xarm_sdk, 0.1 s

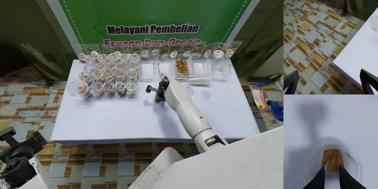R 435 -387 46, 14 9 -99, 51 -86 -1, 20. L 603 281 308, 79 6 -61, -3 -99 -14, 89. Base. Head -43 60. Camera 183 3 912, 36 -33 -87, -68 -73 -1
right.set_servo_cartesian([434.7, -387.0, 46.2, -179.7, -9.3, 30.9])
right.set_gripper_position(192)
left.set_servo_cartesian([602.9, 280.7, 307.6, -166.7, -51.3, -12.5])
left.set_gripper_position(841)
base.move(0.0, 0.0, 0.0)
head.move(-43.1, 60.3)

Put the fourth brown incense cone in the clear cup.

right.set_servo_cartesian([435.1, -386.9, 46.2, -179.7, -9.4, 30.9])
right.set_gripper_position(186)
left.set_servo_cartesian([602.9, 280.5, 307.4, -166.6, -51.3, -12.4])
left.set_gripper_position(840)
head.move(-43.0, 60.4)
